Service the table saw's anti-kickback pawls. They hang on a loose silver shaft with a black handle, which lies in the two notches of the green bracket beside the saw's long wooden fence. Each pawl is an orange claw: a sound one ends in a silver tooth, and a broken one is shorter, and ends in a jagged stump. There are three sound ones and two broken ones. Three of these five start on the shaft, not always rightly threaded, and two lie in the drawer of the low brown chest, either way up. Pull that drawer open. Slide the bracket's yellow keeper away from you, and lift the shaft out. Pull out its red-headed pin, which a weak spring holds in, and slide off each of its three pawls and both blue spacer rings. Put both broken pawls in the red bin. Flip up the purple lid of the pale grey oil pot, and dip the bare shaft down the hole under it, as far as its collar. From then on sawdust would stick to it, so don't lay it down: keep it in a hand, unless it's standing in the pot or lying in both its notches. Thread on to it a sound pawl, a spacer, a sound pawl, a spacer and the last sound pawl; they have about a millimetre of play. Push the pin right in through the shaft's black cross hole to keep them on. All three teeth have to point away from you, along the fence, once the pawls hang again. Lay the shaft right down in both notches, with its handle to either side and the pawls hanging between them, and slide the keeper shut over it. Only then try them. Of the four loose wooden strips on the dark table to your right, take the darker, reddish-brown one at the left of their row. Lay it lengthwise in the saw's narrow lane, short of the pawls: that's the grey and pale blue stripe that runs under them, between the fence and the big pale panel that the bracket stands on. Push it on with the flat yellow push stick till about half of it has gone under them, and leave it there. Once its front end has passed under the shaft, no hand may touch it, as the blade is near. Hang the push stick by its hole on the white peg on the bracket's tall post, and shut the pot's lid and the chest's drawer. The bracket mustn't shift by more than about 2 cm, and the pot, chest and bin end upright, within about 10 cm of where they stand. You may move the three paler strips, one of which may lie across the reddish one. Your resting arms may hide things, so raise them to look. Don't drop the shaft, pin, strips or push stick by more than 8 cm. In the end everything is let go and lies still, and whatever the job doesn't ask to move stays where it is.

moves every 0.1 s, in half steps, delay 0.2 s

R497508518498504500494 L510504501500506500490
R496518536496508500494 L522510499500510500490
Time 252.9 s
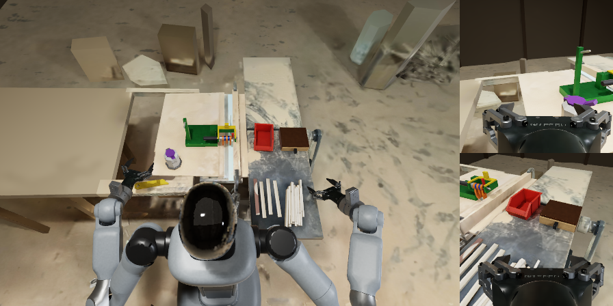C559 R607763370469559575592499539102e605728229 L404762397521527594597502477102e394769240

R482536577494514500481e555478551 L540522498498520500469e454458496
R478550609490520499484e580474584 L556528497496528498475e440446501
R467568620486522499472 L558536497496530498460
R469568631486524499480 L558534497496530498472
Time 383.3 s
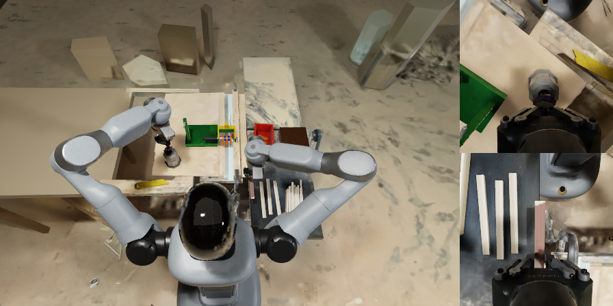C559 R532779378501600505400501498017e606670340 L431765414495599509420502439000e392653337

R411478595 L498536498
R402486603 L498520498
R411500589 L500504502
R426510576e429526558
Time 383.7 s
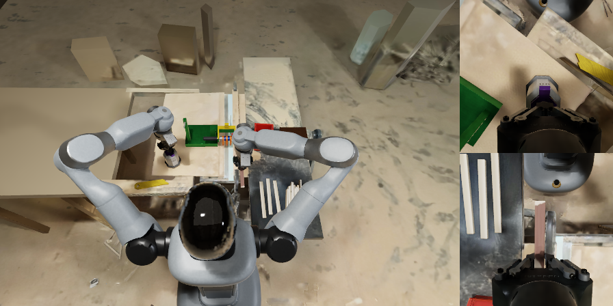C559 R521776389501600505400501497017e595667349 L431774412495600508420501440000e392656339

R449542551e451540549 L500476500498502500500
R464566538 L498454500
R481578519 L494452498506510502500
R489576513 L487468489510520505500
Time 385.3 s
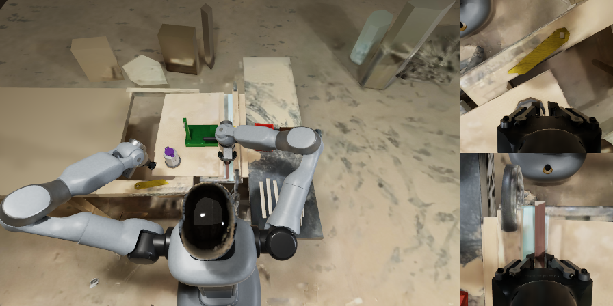C559 R503795408501600505400501497017e575682369 L413774394503594533412486546015e366661299

L454552453469574516517e561452565
L460540466475560513511
L473528481483544509512
L481522487488534507507
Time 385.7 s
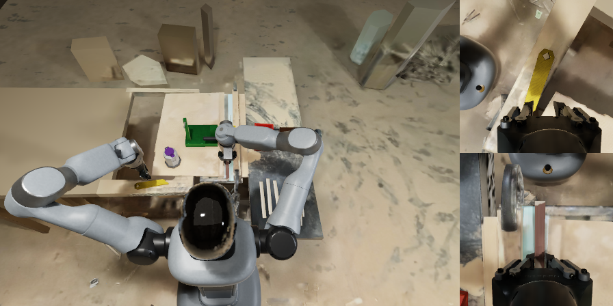C559 R503795408501600505400501497018e576684369 L405785383505599509456494590038e377651309

L488514493492522506506
L492508498496512504500
L496502502498506502500
hold
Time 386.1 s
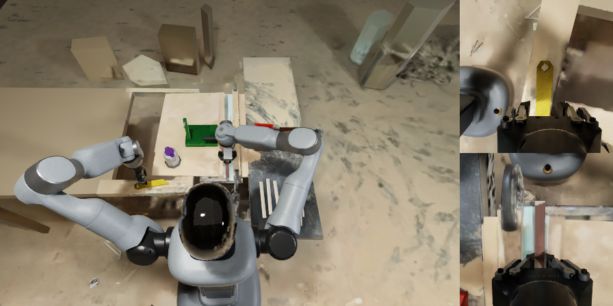C559 R503795408501600505400501497018e576684369 L401789380501600500477500597048e381650316

L500498504
hold
hold
R500512500 L500516504
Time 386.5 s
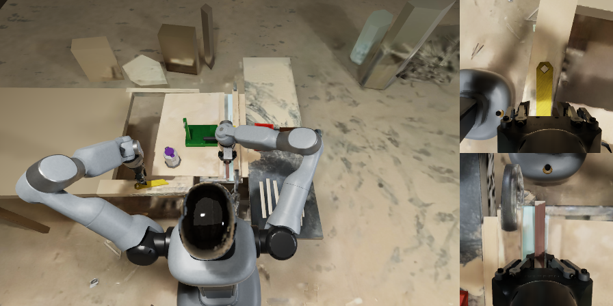C559 R503795408501600505400501497018e576684369 L401790380500600499479501598049e382650317

R498524502 L498532504
R496528500 L496552502500502498500
R498526498498500502490 L498562504
R500516498 L498550502
R502506498 L500530502
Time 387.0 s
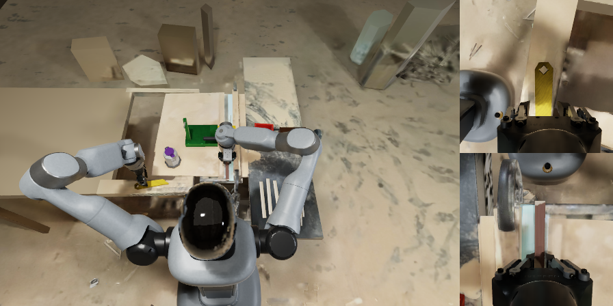C559 R502799409500600505400500498018e576686370 L400797380501600499480501598049e380653321

R500502500500500500514 L500512506502500500460
R500502500500500500513e504512502 L500504502502500500460
R500502500500500500511e506512502 L500500504502500502461
L500500502500500500467
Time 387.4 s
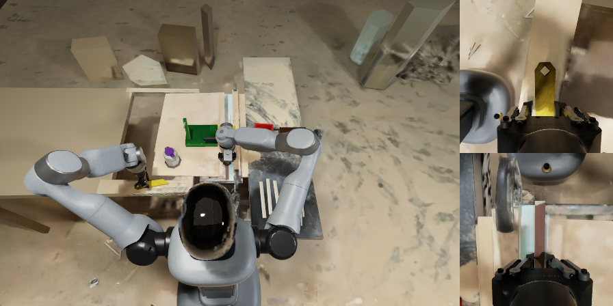C559 R503800409500600505400500498022e576687370 L400803380501600499480501598036e379657325

L498500502500500500467
L498500502500498500467
hold
hold
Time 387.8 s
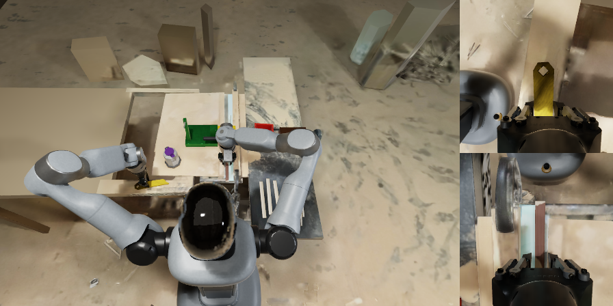C559 R502800409500600505400500498029e577688370 L400803380501600499480501598033e379656324

R500482500 L502484498
R500466500 L506468494
R498426500 L527448487500494500490
R498398498 L543436480500488500490
R506388502500506502500 L575446476498474498490
R516398501500514502500 L598462471498462496490
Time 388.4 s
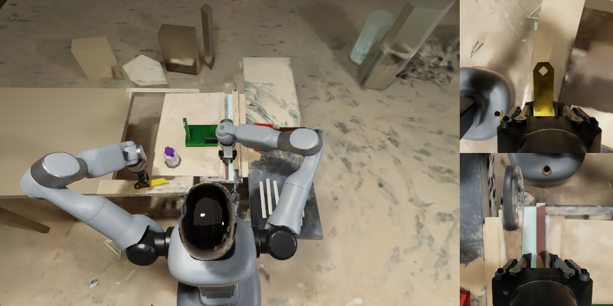C559 R503794408500600504400500498029e578685369 L402797379501600499477501597033e380653321

R538426504498528504500 L618474466496454496490e544468510
R554448503496540506500 L630476465496448496490e565458524
R580470502492554508500e549468455 L628480463494448500490
R594480501490566507500e555468447 L630482459490446501490
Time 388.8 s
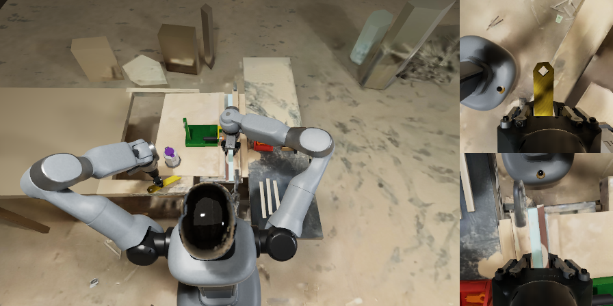C559 R508773408498600503401498513029e584675362 L424788373505600498447504584033e387647319

R606484502490572507500 L632482463486444505490e676432540
R604484498488572507500 L638484465483440509490e708436535
R602484498488570507500 L642488472479436515490e712462534
R598484501489570509500e555492441 L650492470473432517490e696490537
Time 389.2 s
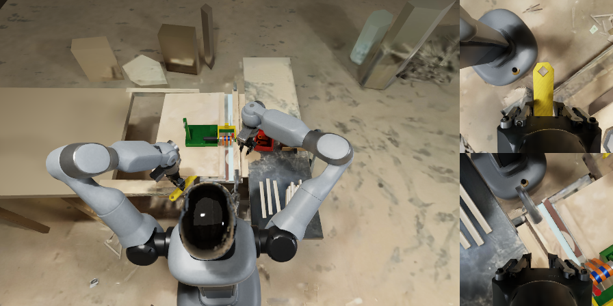C559 R526769409492600497419495558029e596672352 L450784366506599492419510557033e408638326

R592484501491566510500e547490440 L658494472467430518490e639522560
R590484503492560506500 L666494471463428520490e573554592
R570488502492546506500 L664506475465440516490e530578616
R554492501494538506500 L660516475467450512490e515596623
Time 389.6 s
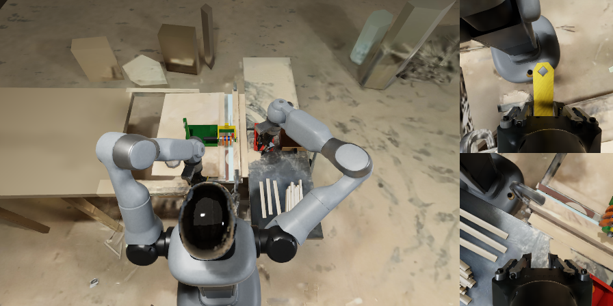C559 R546766409484599495456498590029e607672341 L473783361503598479402507519033e436637334

R534494500498526504500 L627528485480470505490e508592605
R524496499498516502500e499480484 L582534506494490500490
R508496498498506502500e488474493 L542524510
R506498502 L526516505e484544537
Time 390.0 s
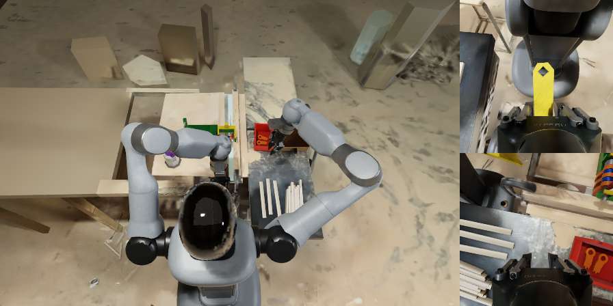C559 R556764409480598495478500598029e612673335 L498788357504593464400501490033e439652353

L512506505e477530525
L506502500
hold
hold
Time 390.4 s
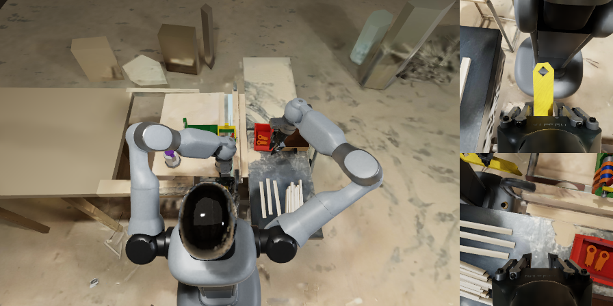C559 R557764409480598495480501598029e611670334 L503791358505593463401501489033e438659359

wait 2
L500504508500502500490
L499508512498504498490
L501508524e466546532
L498504536e456556536
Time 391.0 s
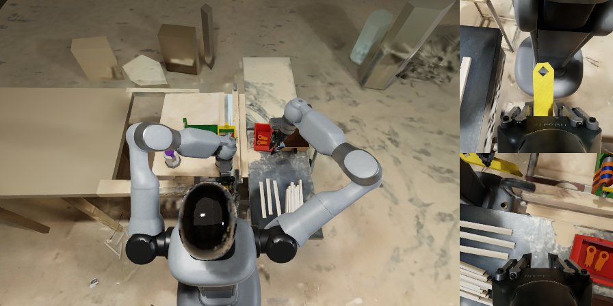C559 R556764409479598495480501598029e611670334 L503791359505593463400501491033e438660360

L505500550
L505498560
L502498566e479552527
L500500566e472564531
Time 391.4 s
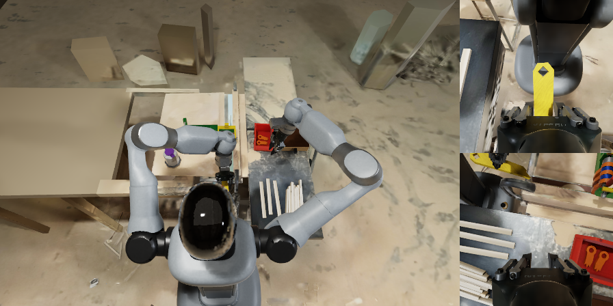C559 R556764409479598495480501598029e611670334 L502792365504592462400501492033e433667365

L505500564
L502498566
L502498566e499546518
L503500564e499552520
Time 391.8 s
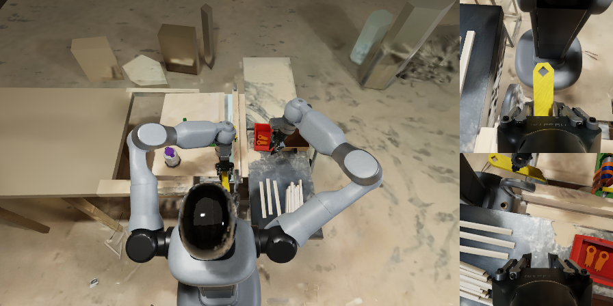C559 R556764409479598495480501598029e611670334 L502792380504593462400501492033e430678370

L503500548
L502498536
L503498516
L504500504
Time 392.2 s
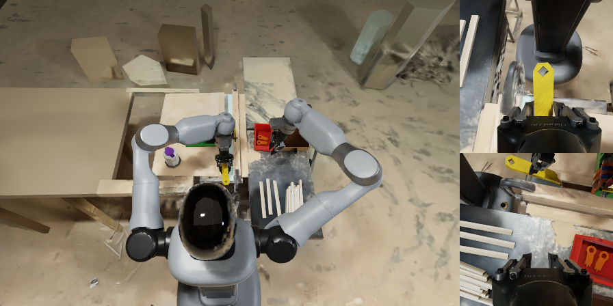C559 R556764409479598495480501598029e611670334 L501792391504593463400501491033e430685373

hold
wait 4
L498482494
L495464490
L489444489500490496490
